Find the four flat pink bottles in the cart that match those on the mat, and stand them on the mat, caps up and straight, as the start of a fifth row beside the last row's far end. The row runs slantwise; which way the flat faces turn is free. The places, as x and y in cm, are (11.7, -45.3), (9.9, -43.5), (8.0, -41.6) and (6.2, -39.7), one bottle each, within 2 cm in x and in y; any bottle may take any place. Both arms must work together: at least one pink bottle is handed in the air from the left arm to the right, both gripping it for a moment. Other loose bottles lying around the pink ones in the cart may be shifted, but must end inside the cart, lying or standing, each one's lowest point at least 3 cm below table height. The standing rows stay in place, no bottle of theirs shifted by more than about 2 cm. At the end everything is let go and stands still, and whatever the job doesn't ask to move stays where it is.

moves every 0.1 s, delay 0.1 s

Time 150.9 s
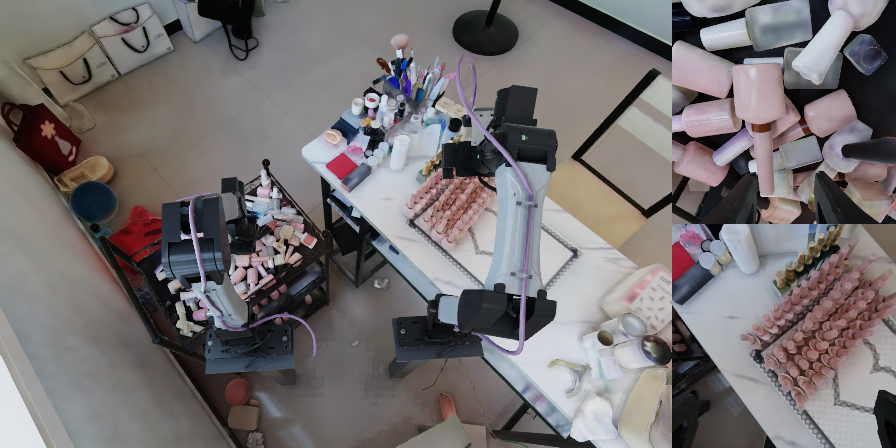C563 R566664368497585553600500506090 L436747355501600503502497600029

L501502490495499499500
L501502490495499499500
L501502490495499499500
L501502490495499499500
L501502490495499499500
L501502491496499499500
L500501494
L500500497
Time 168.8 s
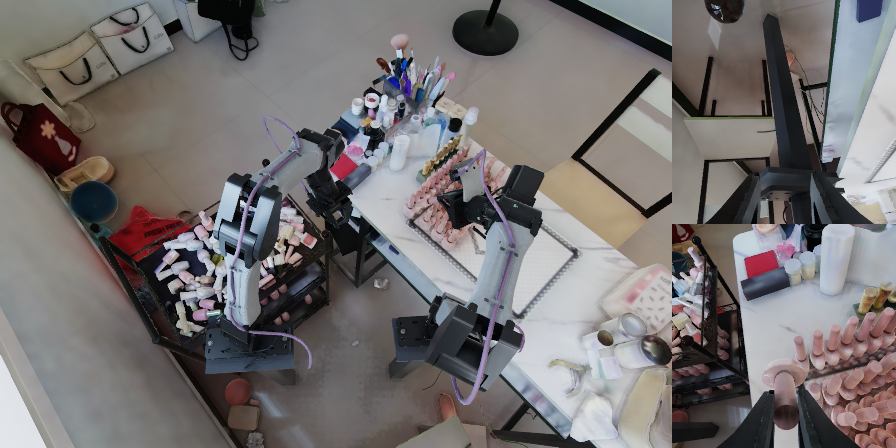C563 R560687362456562565588514546011 L500717358533589470583488555025

R543497518491520499490 L469523503508516506500
R540497517492518500490 L471522502507514506500
R542497517492519499490 L470521502507515506500
R544498517491520499490 L470519504509516506500
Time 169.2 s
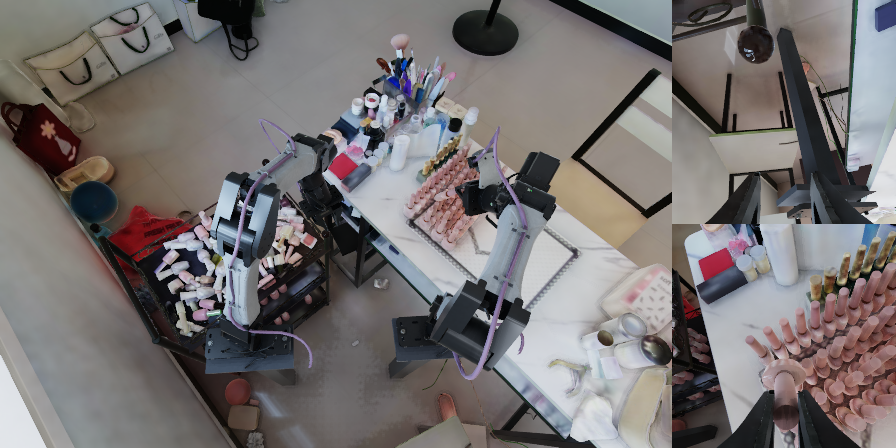C563 R570687367467567566594515532011 L495722358528591470588488546025

R540497515492519499490 L472517504508514505500
R543498516492520499490 L470517504509515506500
R545499515491521499490 L469517505509516506500
R542498515492520499490 L472515504509515506500
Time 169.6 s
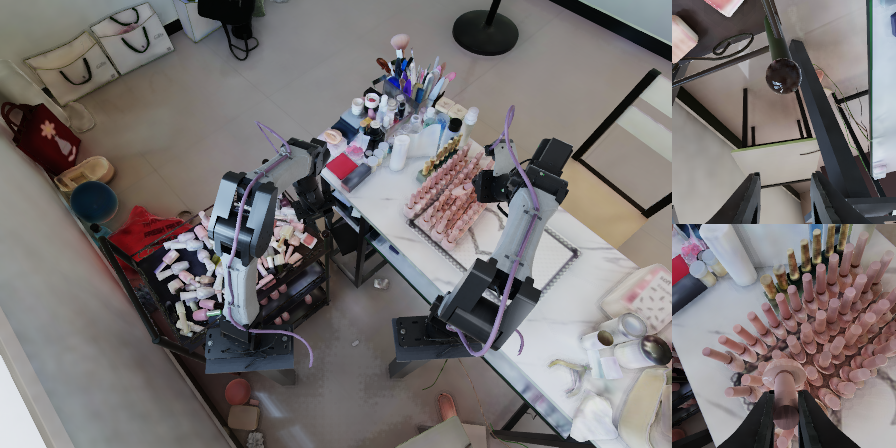C563 R580686372478573565598515516011 L489726359524593472592487536025

R544499515492521499490 L470516504509515506500
R545500514491522499490 L469517504509516506500
R542499513492520499490 L471515503508514505500
R545500514492521498490 L471516504508515505500
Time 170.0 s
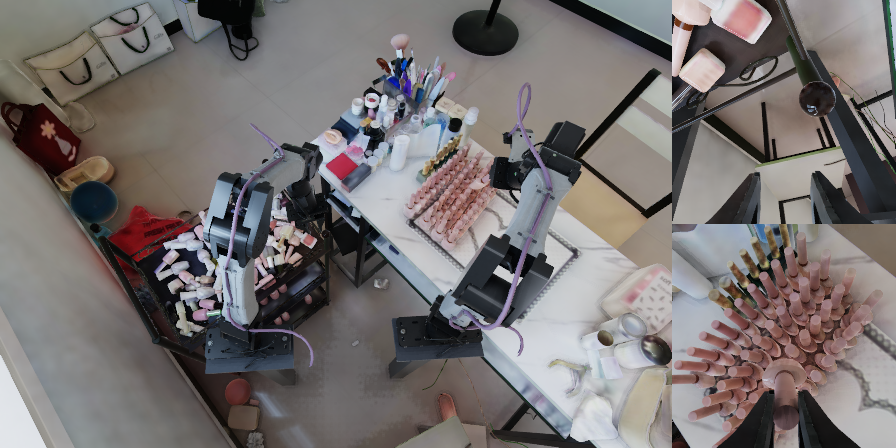C563 R593686378492579560599514495011 L482731360518595476597488523025

R546501513491522499490 L470516505509516506500
R543500512492521499490 L472515504508515506500
R544507511490523499490 L470517504509516506500
R544514509489525498490 L468519505510517506500
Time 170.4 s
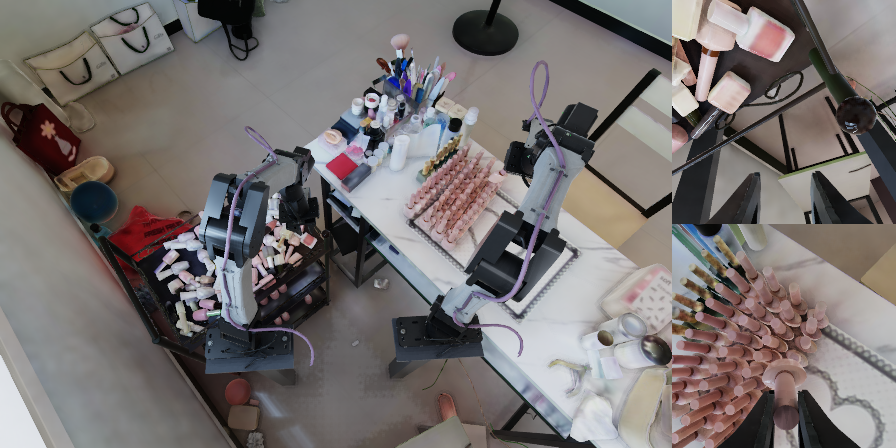C563 R603685383502583555597511480011 L477734360515597479598488513025

R540526506488527498490 L468523504510519507500
R534537502488527498490 L471525505511519507500
R525532499491522498490 L478520506510516506500
R521533501494519497490 L481522505510516506500
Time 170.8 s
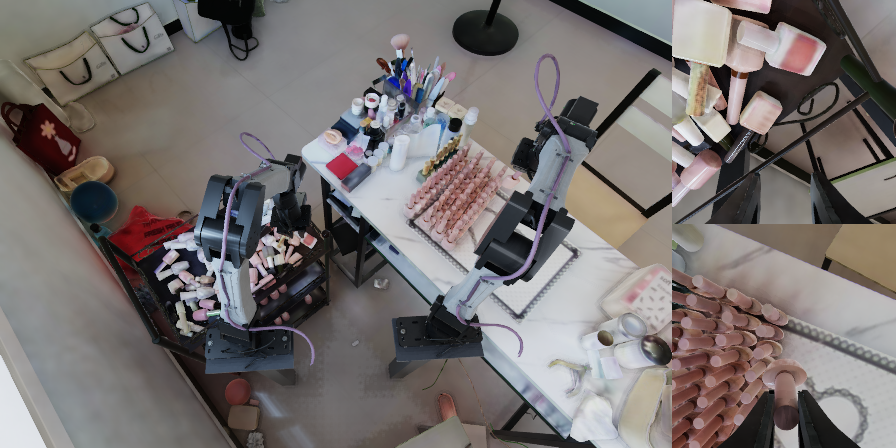C563 R614693386515590541590505456011 L470741360510598484599490497025

R518535502495516497490 L483521506510515506500
R517536503496514497490 L483522505509514506500
R516534505497510498490 L483520505508513506500
R514528506499508498490 L484518505508511506500
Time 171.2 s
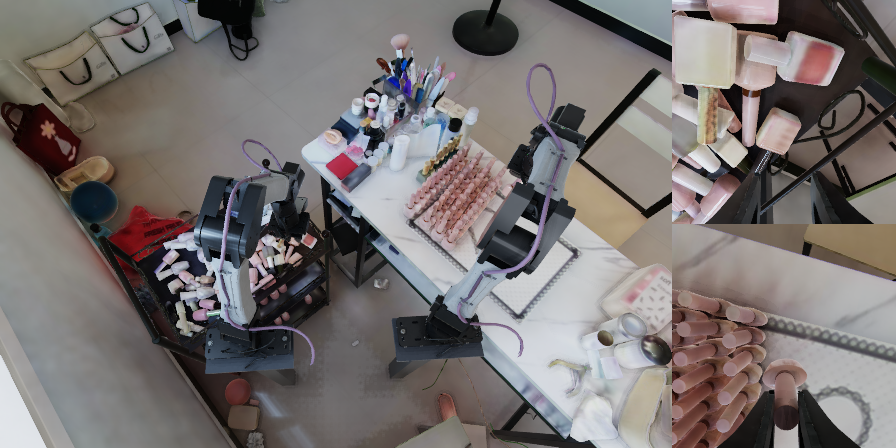C563 R616702386520592534584502445011 L467746360507599490598492484025

R513523506500506498490 L485518503506510506500
R511520505500505498490 L486517501505509506500
R510518504500504498490 L486515501504508505500
R509516503500503498490 L487514499503506505500
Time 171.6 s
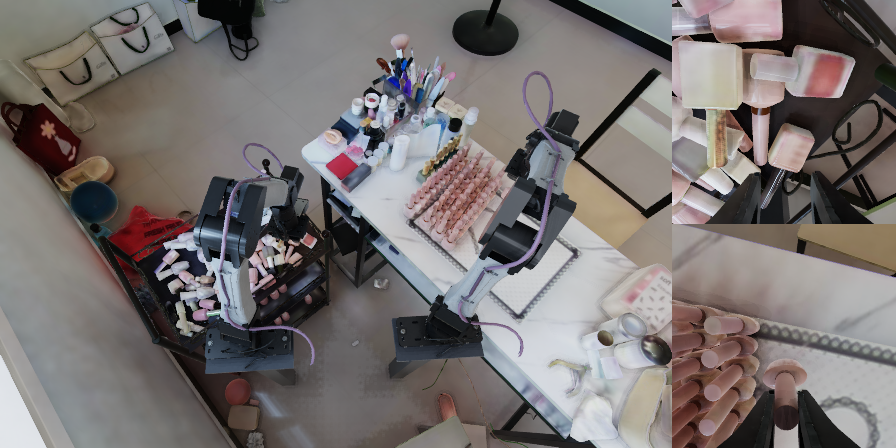C563 R618707387522592533582501443011 L466749362505600495597494476025

R508516502500503499490 L486514498502505506500
R508516503499503499490 L487514498502505506500
R508517502499503499490 L486515497501506506500
R508517502499503499490 L487515495501505506500
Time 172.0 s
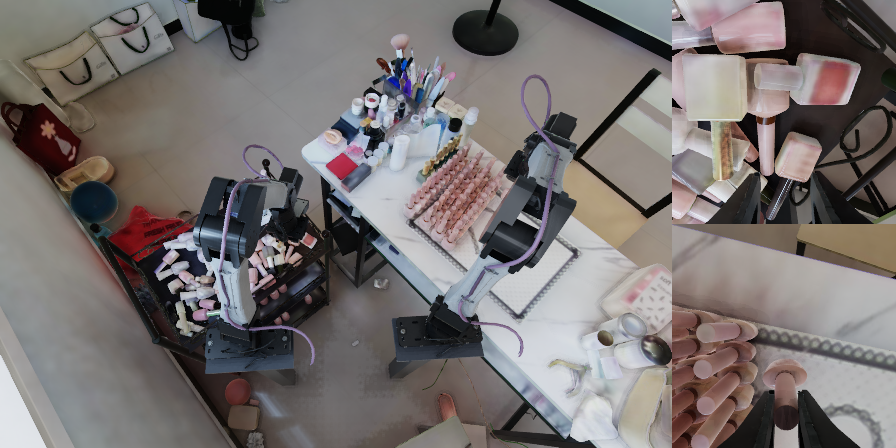C563 R619709387523591533582501443011 L465750363505600498596495473025

R507514500499503499490 L487514495500504506500
R507511500499503499490 L487513494499503506500
R506509500499503499490 L488512495499503505500
R506509499499503499490 L488512494499502505500
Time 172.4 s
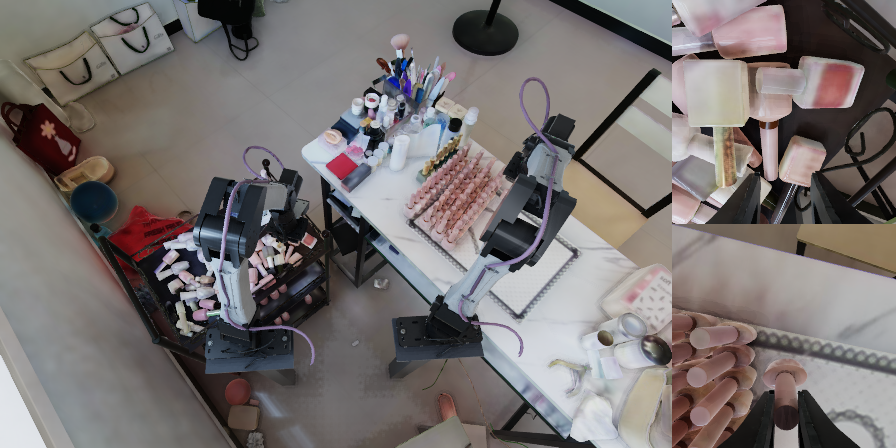C563 R619711388523591533582501443011 L465751363504600500596496471025

R506509499499503499490 L488512493498502505500
R506509499499503499490 L488512493498502505500
R505509499499503499490 L488511493498502506500
R505509499499503499490 L488511492498502506500
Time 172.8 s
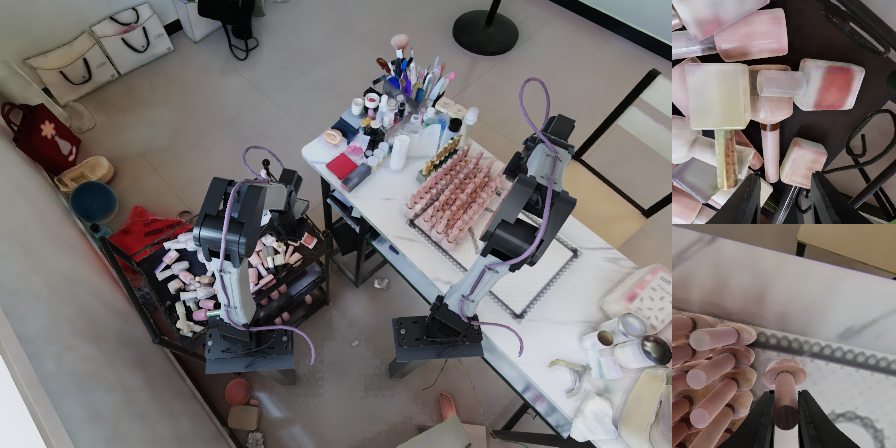C563 R619711388523591534582501442011 L465751363504600500595496470025

R505509498499503500490 L488512492498502506500
R505508499499503500490 L489511492498502505500
R505508499499503499490 L489511492498502505500
R505508499499503499490 L489511492498502505500
R505508499499503500490 L489512492498502505500
R505508499499503500490 L489512492498502505500
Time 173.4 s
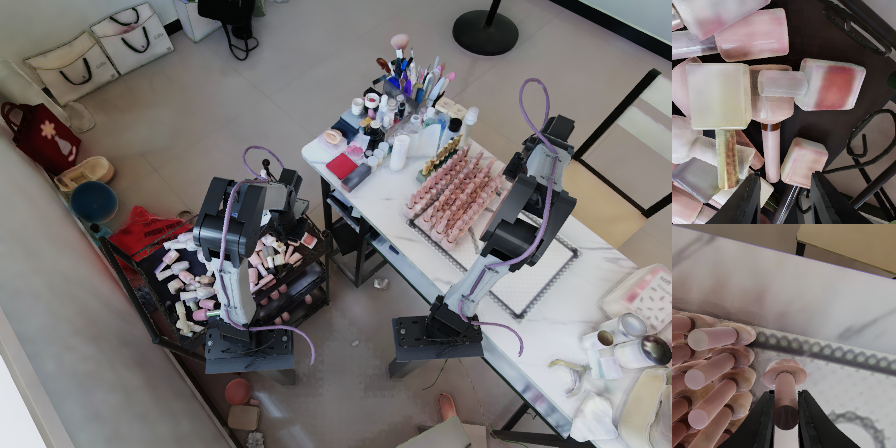C563 R619712388523591534582500442011 L465751363504600500595496470025

R505507499499503500490 L490510494498501505500
R505508499499503500490 L491507496499501504500
R505507499499503500490 L491507497499501504500
R505507499499503500490 L492507497499501504500
